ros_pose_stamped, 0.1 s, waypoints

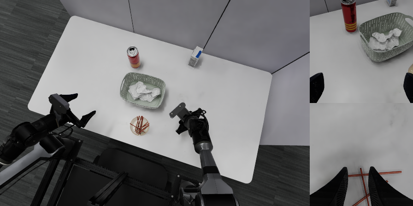R 299 -198 89, 23 11 -97, 88 -46 15, 24. L 198 222 227, 72 -31 -62, -39 -92 1, 99. Camera 147 -100 945, 20 7 -98, 32 -95 0
right_pose: {position: {x: 0.2989, y: -0.1978, z: 0.0886}, orientation: {x: 0.844, y: 0.521, z: 0.127, w: 0.013}}
right_gripper: {position: 0.0239}
left_pose: {position: {x: 0.1981, y: 0.2221, z: 0.2268}, orientation: {x: 0.883, y: -0.176, z: 0.424, w: 0.092}}
left_gripper: {position: 0.0990}

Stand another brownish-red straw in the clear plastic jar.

right_pose: {position: {x: 0.2925, y: -0.2334, z: 0.0727}, orientation: {x: 0.818, y: 0.573, z: 0.046, w: 0.010}}
right_gripper: {position: 0.0238}
left_pose: {position: {x: 0.1990, y: 0.2223, z: 0.2268}, orientation: {x: 0.883, y: -0.177, z: 0.425, w: 0.093}}
left_gripper: {position: 0.0995}
